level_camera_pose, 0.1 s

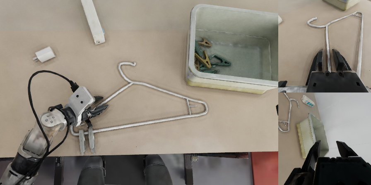R 337 473 95, -41 22 89, 24 -91 33, 44. L -80 690 140, 69 57 44, 59 -8 -80, 25. Camera 701, 4 97 24, 100 -4 0
R584618274459522589524409533044 L480672285569557544559492420025

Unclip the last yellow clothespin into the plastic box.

L480672285569557544559491420026
